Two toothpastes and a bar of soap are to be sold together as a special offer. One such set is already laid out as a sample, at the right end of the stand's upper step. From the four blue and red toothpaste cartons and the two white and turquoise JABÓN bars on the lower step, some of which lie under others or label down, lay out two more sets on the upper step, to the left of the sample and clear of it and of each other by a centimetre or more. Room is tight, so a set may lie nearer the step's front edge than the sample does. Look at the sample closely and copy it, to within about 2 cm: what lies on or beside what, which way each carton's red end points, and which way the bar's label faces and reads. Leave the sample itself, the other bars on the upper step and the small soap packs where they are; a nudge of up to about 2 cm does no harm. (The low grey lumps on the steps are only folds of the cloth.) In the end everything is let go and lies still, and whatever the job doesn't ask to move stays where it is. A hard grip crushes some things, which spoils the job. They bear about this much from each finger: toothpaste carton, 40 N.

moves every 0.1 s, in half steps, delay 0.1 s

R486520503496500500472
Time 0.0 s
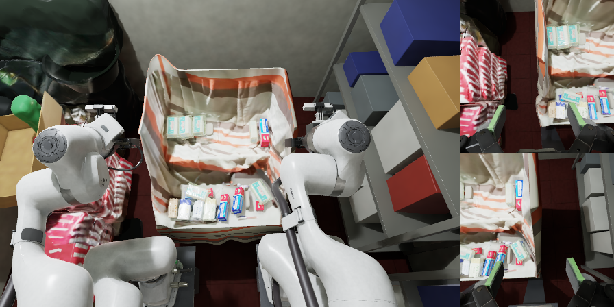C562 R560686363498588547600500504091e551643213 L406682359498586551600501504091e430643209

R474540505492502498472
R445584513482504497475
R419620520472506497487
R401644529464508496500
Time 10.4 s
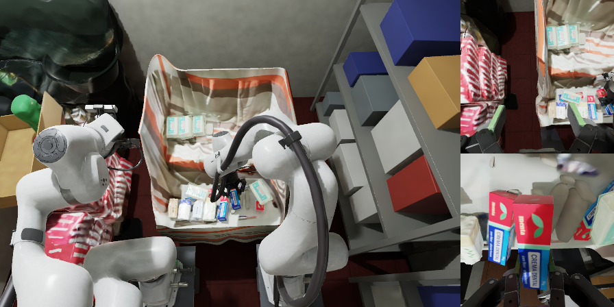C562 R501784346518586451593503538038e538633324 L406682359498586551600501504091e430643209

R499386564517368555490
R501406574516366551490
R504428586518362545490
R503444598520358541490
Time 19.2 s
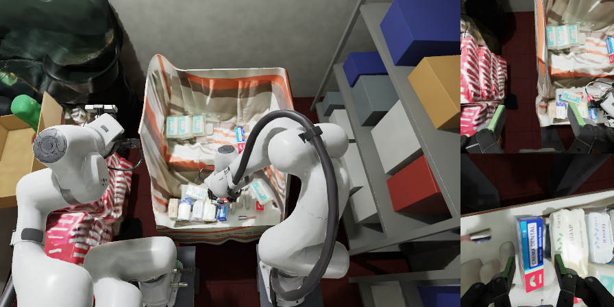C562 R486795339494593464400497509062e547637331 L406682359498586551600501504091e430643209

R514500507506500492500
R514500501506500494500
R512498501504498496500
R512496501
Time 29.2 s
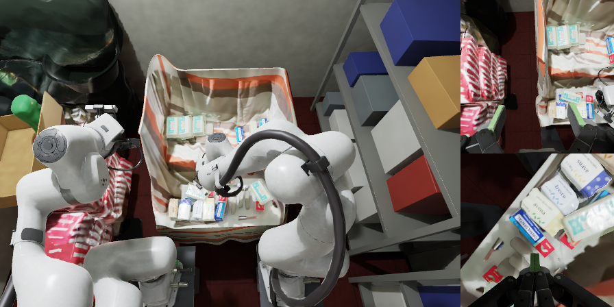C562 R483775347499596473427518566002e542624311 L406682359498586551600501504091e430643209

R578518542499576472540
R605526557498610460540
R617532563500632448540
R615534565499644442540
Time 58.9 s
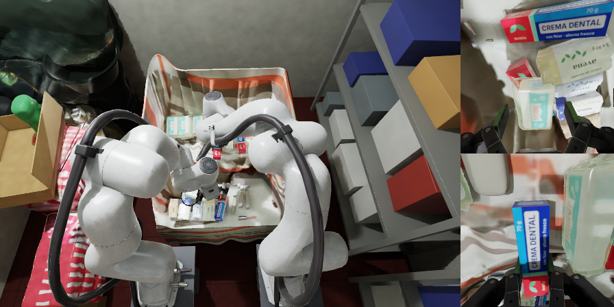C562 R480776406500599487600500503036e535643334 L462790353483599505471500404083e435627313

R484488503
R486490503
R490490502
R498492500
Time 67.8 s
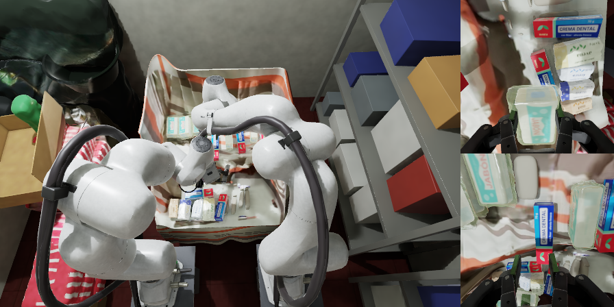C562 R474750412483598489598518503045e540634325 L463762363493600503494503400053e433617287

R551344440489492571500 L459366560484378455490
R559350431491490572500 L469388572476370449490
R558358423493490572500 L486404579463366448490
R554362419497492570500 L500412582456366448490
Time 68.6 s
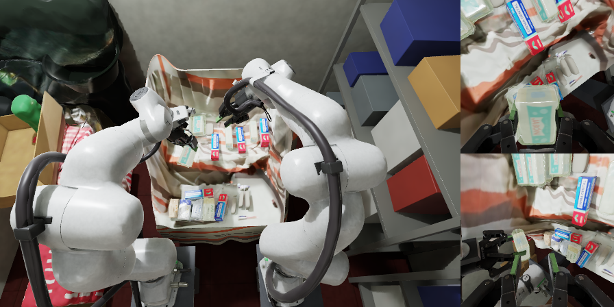C562 R487713403426565481565576503045e552621307 L456731386540592495589460477053e428616284

R473462443503496520500 L594412584426400455490
R480476451503498512500 L599422571434420461490
R488482461502498508500 L582440546453448470490
R492482464502498506500 L565454527469470475490
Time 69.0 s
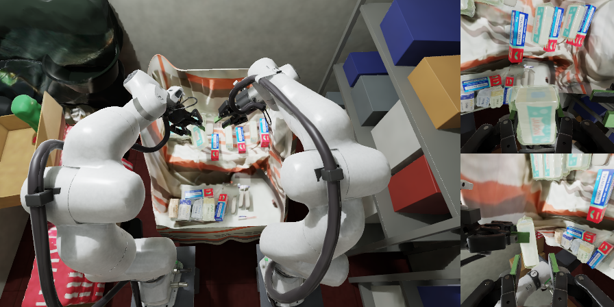C562 R484711400422560480561580503045e551620305 L465722397556582491580448529053e426618293

R492482466 L549464512483486481490
R494480468 L538470502491494484490
R497482472 L532470498495498486490
R501486480 L530472497497500488490
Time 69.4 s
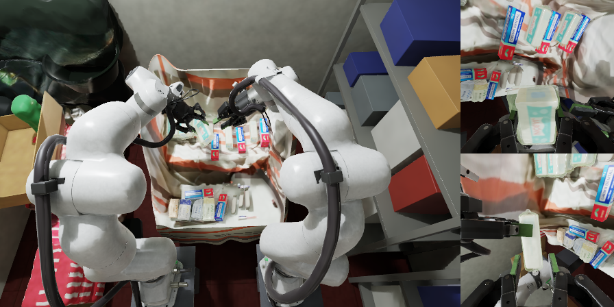C562 R483710397421558479558581504045e551620303 L469721400560579490575449542053e426619297

R503490488 L530472497497502488490
R504494496 L530472495497502488490
L524476497500502490490
R500502504 L514484497500502492490
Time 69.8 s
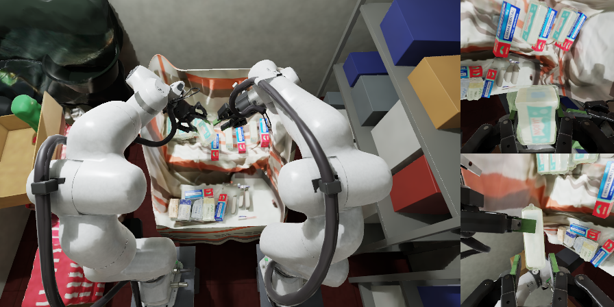C562 R484708395421559480559581505045e549618299 L472718399563577489573447543053e426619297

R498502506 L504492498
R496502506 L496496498
R496502506 L494500498
R496502506 L496502500
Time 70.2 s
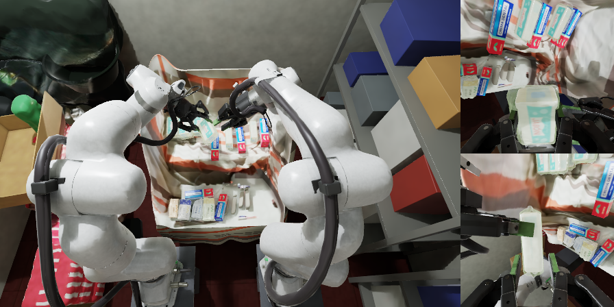C562 R484708395421559481559581505045e549618299 L473717399565575488572445543053e426619297

R496502506 L498502498
R496502506
R498500506
R498498506
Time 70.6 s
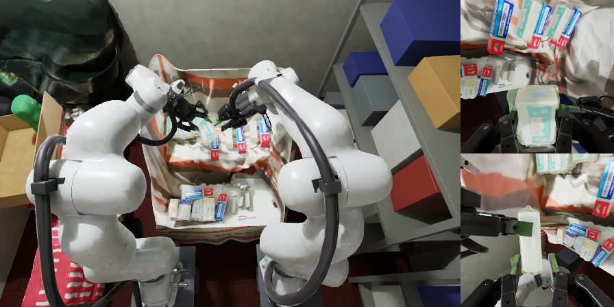C562 R483709395421558480559581504045e549619300 L473717399565575488572445543053e426619297

R498498506
R498496506
R498498504
hold
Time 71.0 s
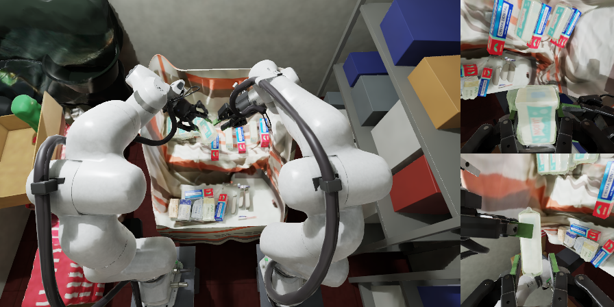C562 R483708396421558480558581505045e550619300 L473717399565575488572445542053e426619297

hold
hold
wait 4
R492504498500500498518
R482508497500500498518
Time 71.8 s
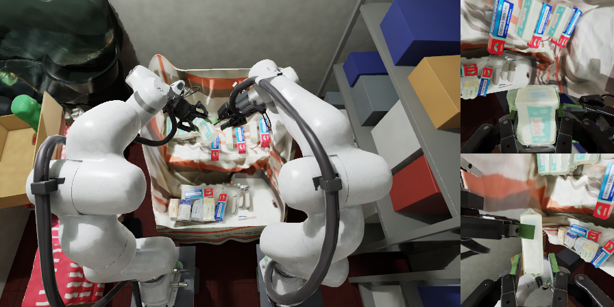C562 R483708396421558480558581505049e550619301 L473718399565575488572445542053e426619297

R468518494500500498515
R456528494500502498505
R456534496
R458536496
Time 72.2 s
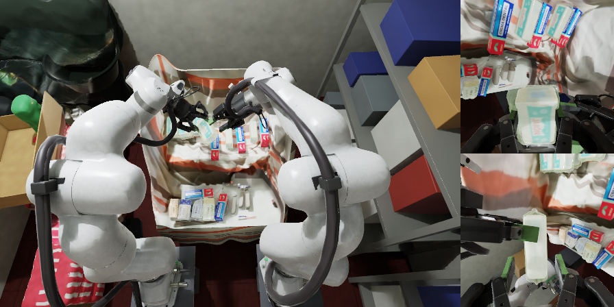C562 R479710395421558479558581506063e549619301 L473718399565575488572445542053e426619297

R472530495500506498500
R484524497500506498500
R494518498500506498500
R500512500502506498500
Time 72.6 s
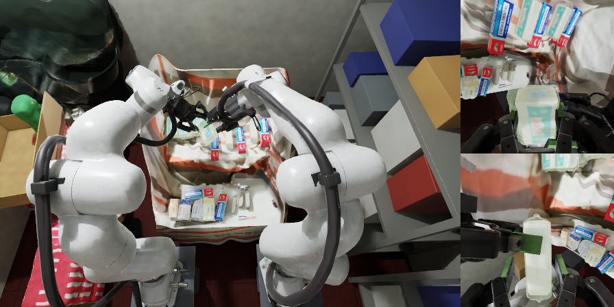C562 R474713394421557478558581506064e549620303 L473718399565575488572445542053e426619297

R502510502502506496500
R502510502502506496500
R502510500502506496500
R500508498
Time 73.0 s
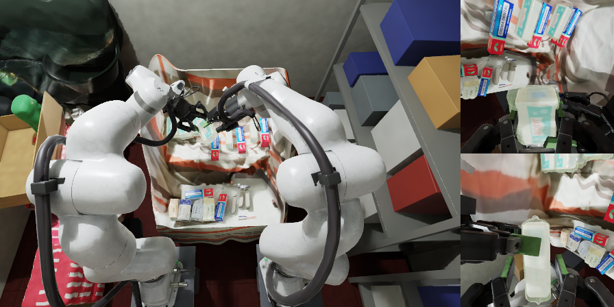C562 R474713394421558479558581505064e549620303 L473717399565575488572445542053e426619297

R500506496
R502500496
R502498496
R504496498
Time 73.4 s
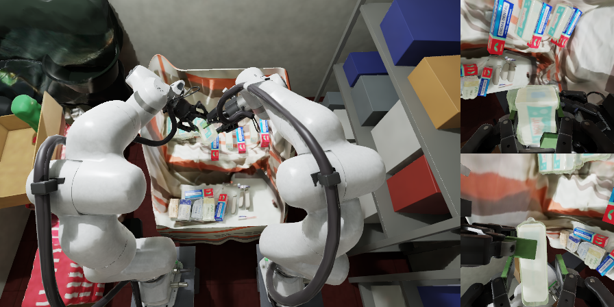C562 R473715394421558480559581505064e549620303 L473717399565575488572445542053e426619297

R502496498
R502496498
hold
hold
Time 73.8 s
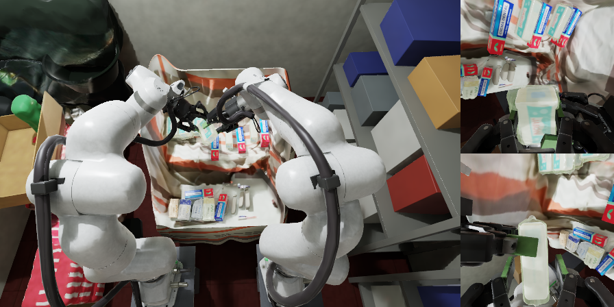C562 R474714394422559481559580505064e548619302 L473717399565575488572445542053e426619297

R500500500498500502460
R500500500498500502460
R500500502498500502460
R502502502500500502460
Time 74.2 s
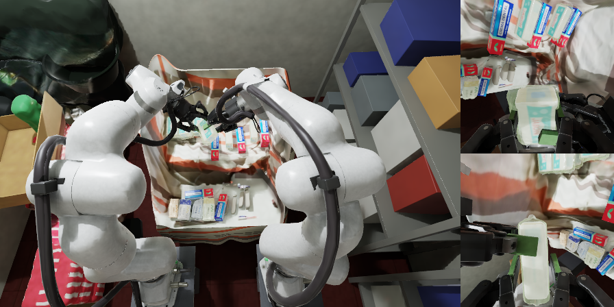C562 R474714394422559481559580504039e548619302 L473717399565575488572445542053e426619297

R502500502500498500462
R502500502500498500466
R502500502500498500466
R502500502500498500466
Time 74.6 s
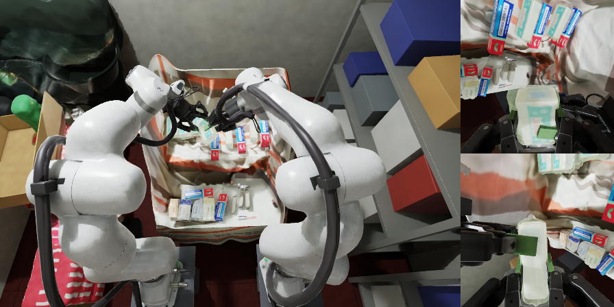C562 R474714394422559481559580504034e548619302 L473717399565575488572445542053e426619297

L500500500500500500530
L500500500500500500530
L486484503500500500530
L472470505500500502522
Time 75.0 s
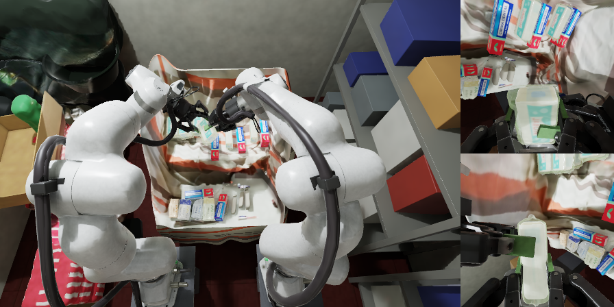C562 R474714394422559481559580504034e548619302 L473717399565575488572445542066e426619297

R494508502 L438444493508500508512
R490514506 L407420480515504515500
R477554525509502478490 L379412450536508536500
R464590546520506453490 L362414422553512556500
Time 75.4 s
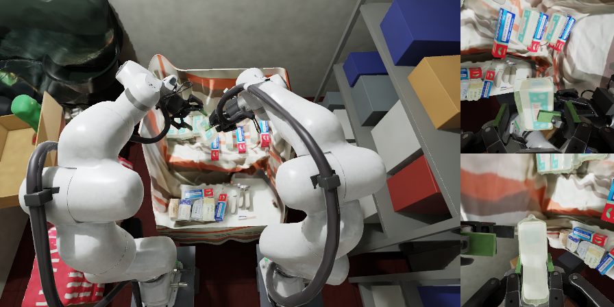C562 R474717394423560481561579504034e548620303 L462708401561579496574445538083e426617287

R453614558531514426490 L359426397570516575500
R443618561538518412490 L360434380580516586500
R444602553540520416490 L360442368580516592500
R452588546540520424490 L359448364579516594500
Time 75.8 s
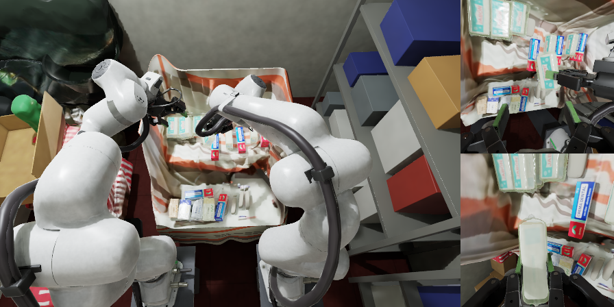C562 R470735402455589497589545510034e543622308 L442695390530592525593466515083e431618256

R468586542537520434490 L355452363560512579500
R480590541535520440490 L351452365545508564500
R482610541532516452490 L352450373526504541500
R476630541526512463490 L356448383515502525500
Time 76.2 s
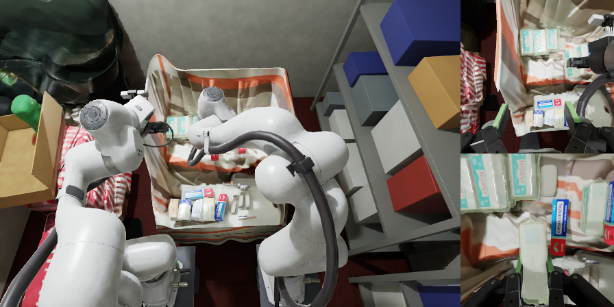C562 R467748405490598516599509507034e534627314 L423687372502587549600495504083e439631224

R474626535517508479490 L383458405505500514500
R475614531510504492490 L410468424498500508500e524550457
R479576527506502500490 L446482455496500506500
R485542525506502502490 L467494476492500506500
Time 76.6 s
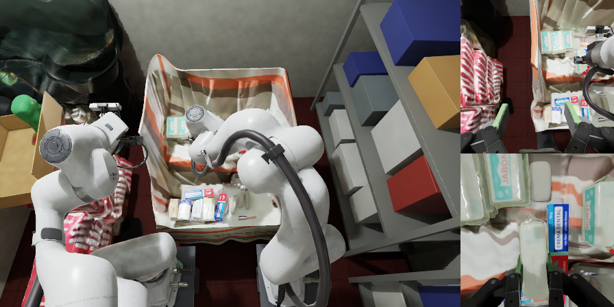C562 R466767407501598521600499504034e527633321 L409681360500584554600498504083e442642212

R485514521506500504490 L479502487492500506500
R485496515506500504490 L486504493490500504500
R482492509506500504490 L486504493492500504500
R484492507506500502490 L486502495492500504500
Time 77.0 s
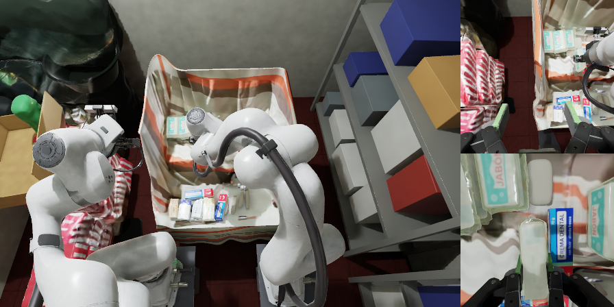C562 R466769409500598521600499503034e525636324 L408681359499584554600499503083e444644211

R486494505 L486500497492500504500
R486494505 L490498498494498502500
R488496505 L492496502
R494496502 L496496504
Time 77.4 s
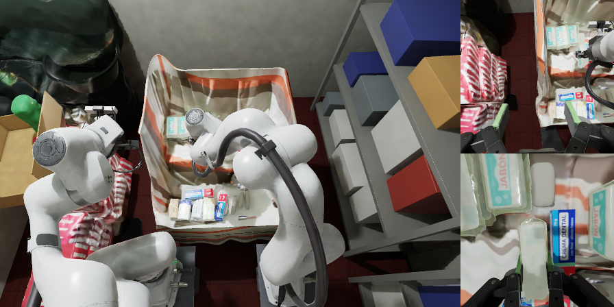C562 R464769409500597523600499503034e525636324 L406682358498586552600501503083e444643211

L498496504
hold
hold
hold
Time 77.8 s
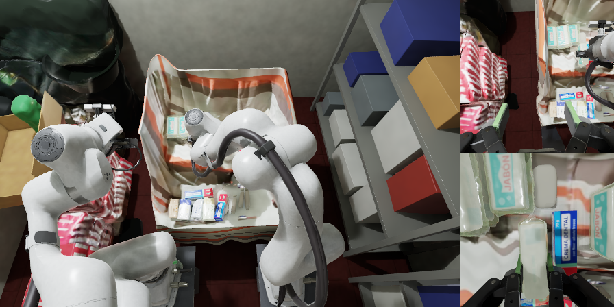C562 R464769410500597524600499503034e525636324 L406681358498586551600501503083e443642212

hold
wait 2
R498508500
R498516502
R496520502
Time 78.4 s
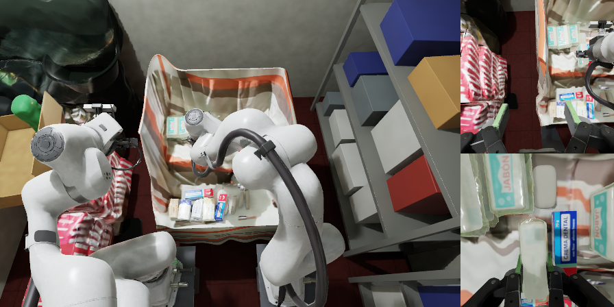C562 R464769410500597524600499503034e524636324 L406681358498586551600500504083e443642212

R496524502
R496528502
R496526504
R496524504
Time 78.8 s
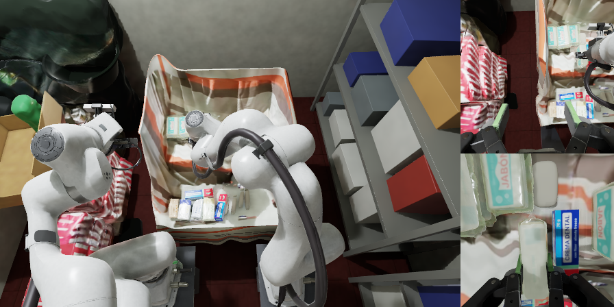C562 R464772409500597524600499504034e524637325 L406681358498586551600500504083e443642212

R496516506
R496510506
R496508506
R496508504
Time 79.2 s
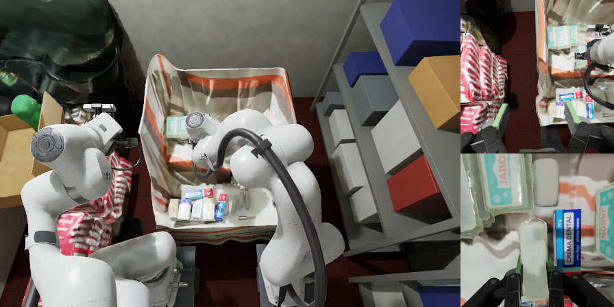C562 R464773410500597524600499503034e523638325 L406681358498586551600500504083e443642212

R496508504
R496508504 L502504500
R498508502 L502504500
R500508500
R500508500
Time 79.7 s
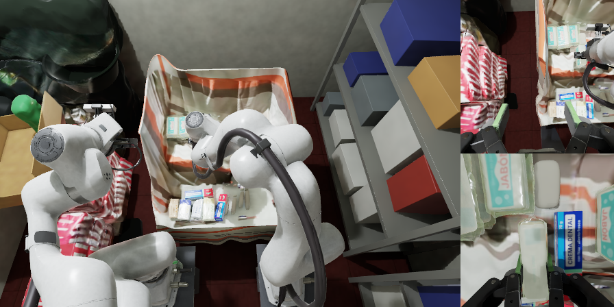C562 R464773410500597524600499503034e523639326 L406681358498586551600500504083e444642212

R500508498
R500508498
R500508498
R500508498
R500506498498500500516
R500506498498500500516
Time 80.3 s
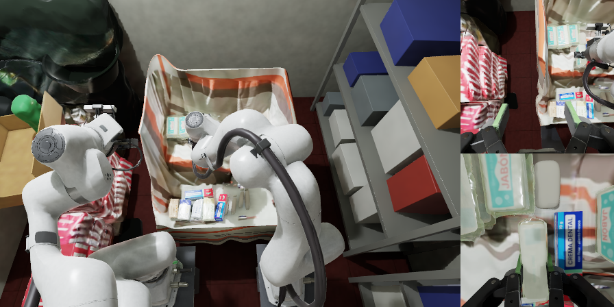C562 R464773410500597524600499503034e523639326 L406681358497586551600500504083e444642212

R500484496498500500516
R500460494498500500509
R499404488496484498500
R503354476494468494500
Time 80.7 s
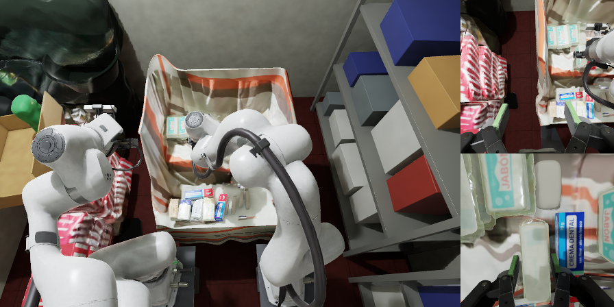C562 R462772411499597525600500505050e524637324 L406681358497586551600500504083e444642212

R503332434487444489500
R503328394485426485500
R499394344481410483500
R499464308479400483500
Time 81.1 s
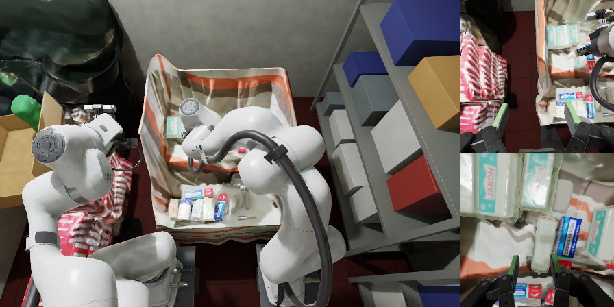C562 R457751405496598520593497536050e529630317 L406681358497586551600500504083e444642212

R502532296479394485500
R507568301479392487500
R508584329482396493500
R505586356484402497500
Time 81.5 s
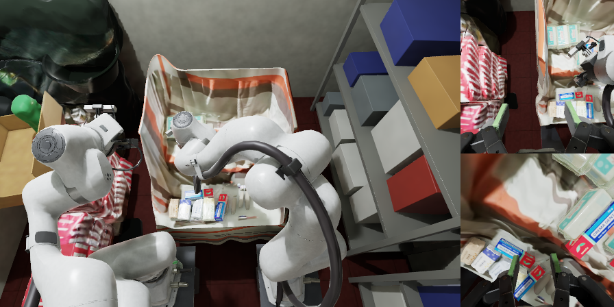C562 R453758377496600507562497578050e530626312 L406681358498586551600500504083e444642212

R503600384486408501500
R499616404486410505500
R499630430488416507500
R500638448488422507500
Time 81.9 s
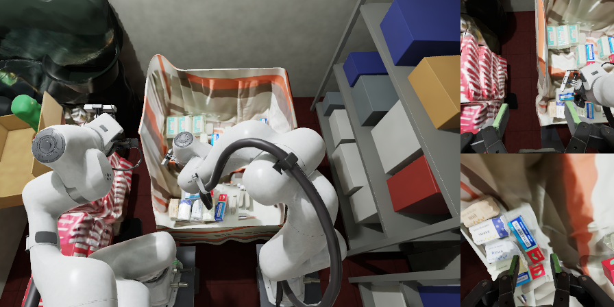C562 R452774362495600499522502598050e528631317 L406681358497586551600501504083e444642212

R498630468490436508500
R497620486492446508500
R494592498496464506500
R492566504498476504500
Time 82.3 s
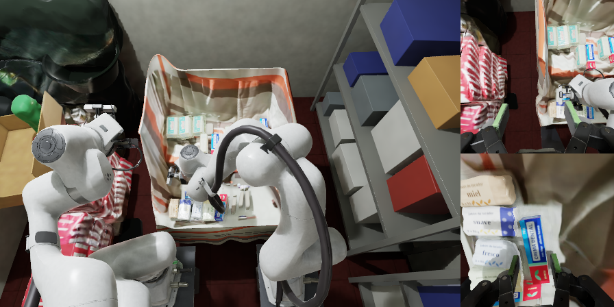C562 R453792357493600493497507600050e525640328 L406681358497586551600501504083e444642212

R490534506500486502500
R490508506502490502500
R494492506504492502500
R498486506504494502500
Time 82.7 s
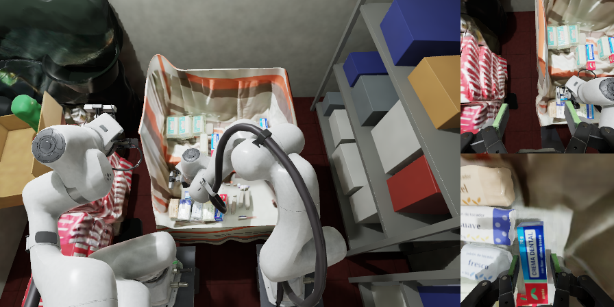C562 R452800357493599491491509599050e523647333 L406681358497586551600501504083e444642212

R500486504504494502500
R502486504504494502500
R504486504
R506488502
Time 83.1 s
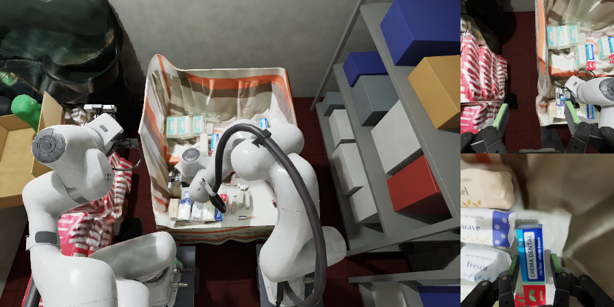C562 R451800357492599491489508599050e523647333 L406681358497586551600501504083e444642212

R506488500
R508490498
R508494496
R508496494
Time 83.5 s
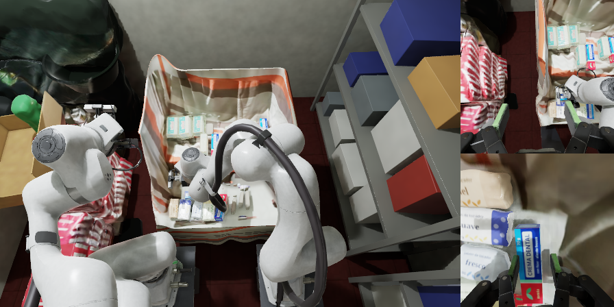C562 R451798358492599492488506599050e523646333 L406681358497586551600501504083e444642212

R506498496
R502500496
hold
hold
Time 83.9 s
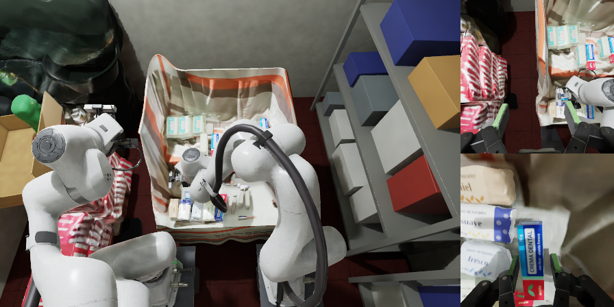C562 R452798358492599492488507599050e523645332 L406681358497586551600501504083e444642212

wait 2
R494504502498500500495
R490508504498498500495
R490514504498498500495
R490520504
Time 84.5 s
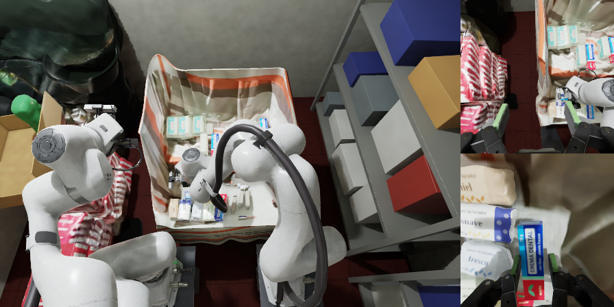C562 R452798358492599493487506599045e523645332 L406681358497586551600501504083e444642212

R488524503
R488528503
R486532503
R484534505
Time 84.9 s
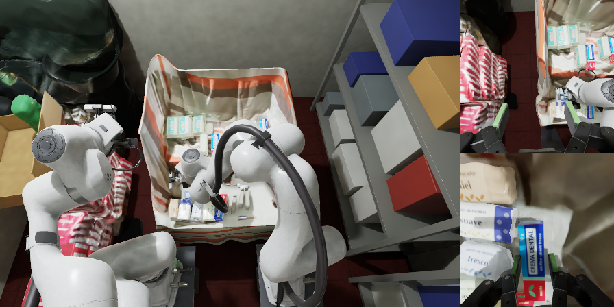C562 R452799357493599492487507599045e522645332 L406681358497586551600501504083e444642212

R484536507
R482536507
R482536507
R484530503
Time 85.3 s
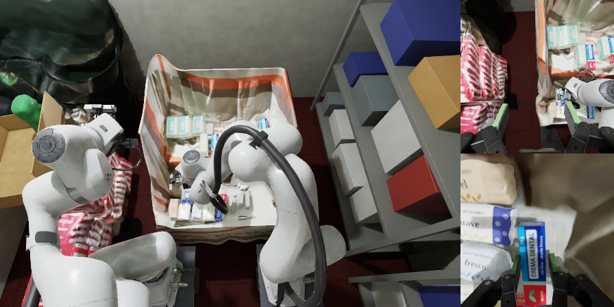C562 R452802357493599492487507599045e521647333 L406681358497586551600501504083e444642212

R486524499
R486520499
R488520499
R488520499
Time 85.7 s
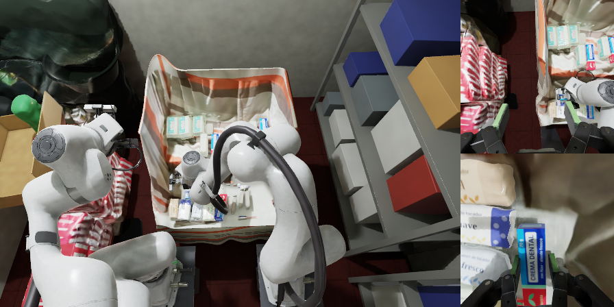C562 R452802357492599493486506599045e520648333 L406681358497586551600501504083e444642212

R488520499
R488520499
R490518498
R492516498
R494510500
R496502504
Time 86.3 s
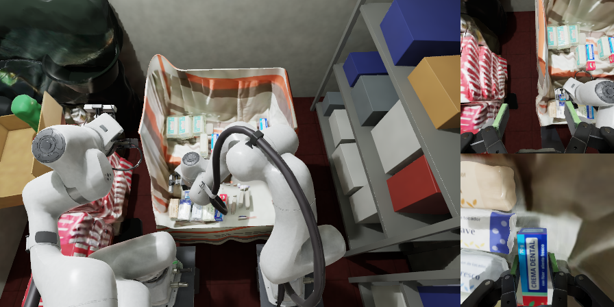C562 R451805356492599491486507599045e520650334 L406681358497586551600501504083e444642212

R498496506
R500492506
R502492504
R504492502
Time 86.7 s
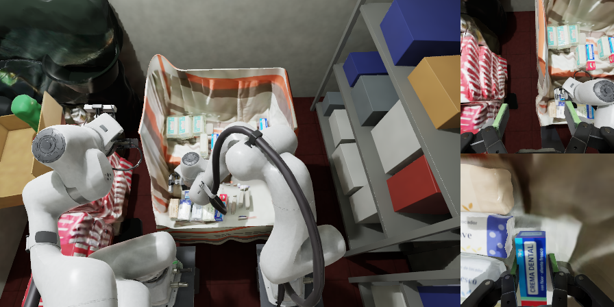C562 R450806357492599491487508599045e519651335 L406681358497586551600501504083e444642212

R504492500
R504492500
R504492500
R504492500
R504494500
R504494498
R506496498
R506498496
